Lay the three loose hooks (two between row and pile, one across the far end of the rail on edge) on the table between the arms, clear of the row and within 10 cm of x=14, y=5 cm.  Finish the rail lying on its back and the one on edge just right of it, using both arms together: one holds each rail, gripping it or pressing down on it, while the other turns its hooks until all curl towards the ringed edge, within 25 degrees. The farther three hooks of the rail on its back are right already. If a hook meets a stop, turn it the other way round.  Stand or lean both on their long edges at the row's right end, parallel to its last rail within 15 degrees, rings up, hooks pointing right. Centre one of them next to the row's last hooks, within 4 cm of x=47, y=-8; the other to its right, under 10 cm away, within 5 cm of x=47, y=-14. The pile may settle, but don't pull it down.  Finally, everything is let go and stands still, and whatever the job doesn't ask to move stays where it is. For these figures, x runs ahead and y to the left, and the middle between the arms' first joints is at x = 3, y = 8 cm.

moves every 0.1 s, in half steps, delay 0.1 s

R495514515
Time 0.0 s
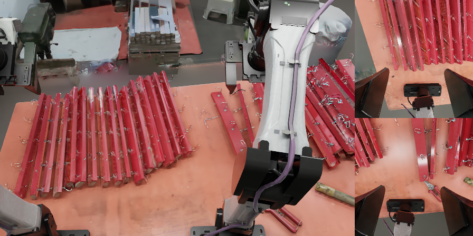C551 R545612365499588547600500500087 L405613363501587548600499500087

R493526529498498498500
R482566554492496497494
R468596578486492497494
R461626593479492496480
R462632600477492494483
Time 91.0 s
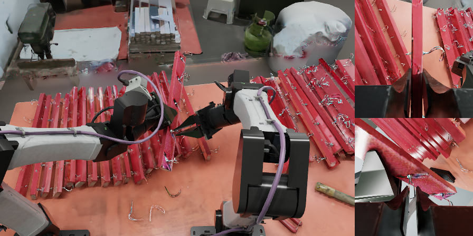C551 R500647358425564519525554420010 L496648378546530584577439480015

R501490506406578528500 L502494502
R501492508426562522500 L502494502
R501492508451542515531 L502494502
R503494506469526511531 L502496502
R502496504481516508520
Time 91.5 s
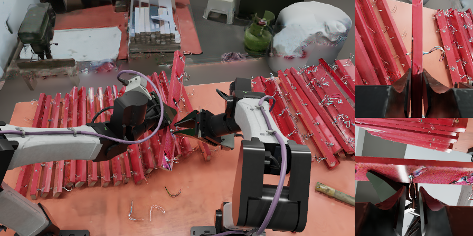C551 R500647359425564520490520402040 L496648378545529584577439480015

R502498500486510505500
R515488492488506505500
R526478483490502503500
R535466484522478496524
R537456490551452489524 L502498498
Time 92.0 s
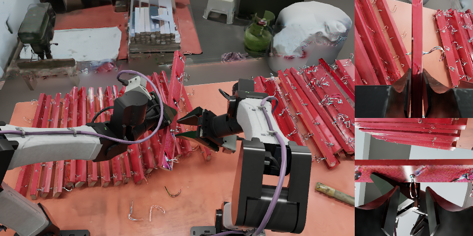C551 R502646358426564521488517402045 L496648378545529584576439480015

R525460509582426479514 L499500490
R514476521596412476500 L498502482
R507484527604404473500 L497504470
R506486536608400471500 L494506460
R504484540611396470500 L488508459498498500490
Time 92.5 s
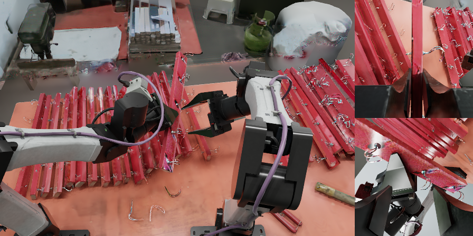C551 R508640365427564523538566436064 L498648375548529583575438478015

R506488542611396470500 L484510463
R507494531611398468500 L483510474498494502490
R506498521611398468500 L482514478498494504490
R497506514607404469500 L481514488498494504490
R492512515601410469500 L481516492498494504490
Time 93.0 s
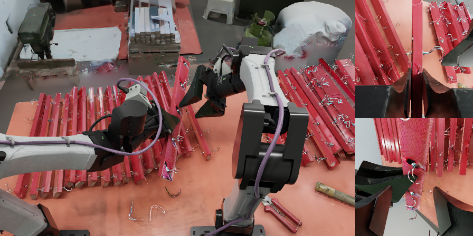C551 R508638372426563522567573515064 L498647370549528582574437477015

R480522516574434478500 L481516494498494504490
R470528519553456484500 L483514496498494504490
R475528513529478491476 L483512496498494504490
R481524508514490495476 L483512496498494504490
R493510509510496495486 L485510495498494504490
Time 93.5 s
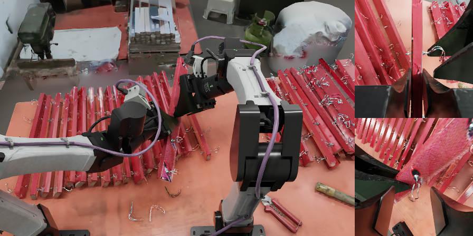C551 R502644372424563518559554560048 L497648370548529583574437478015

R499502510508500495500 L490508497
R503500506506500495500 L494508499
R504500504 L496510498
L498510498
L498508498
